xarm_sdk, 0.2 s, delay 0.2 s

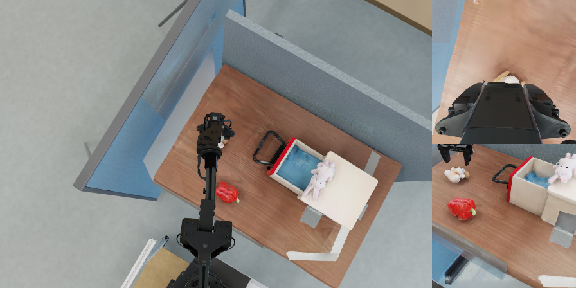R 358 215 56, 1 0 -100, 44 -90 0, 51. Camera 228 127 1125, 10 7 -99, 58 -81 0
arm.set_servo_cartesian([357.6, 214.8, 55.9, 179.9, -0.4, 25.9])
arm.set_gripper_position(850)

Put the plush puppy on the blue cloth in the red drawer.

arm.set_servo_cartesian([359.1, 209.9, 23.1, 179.2, 0.5, 24.9])
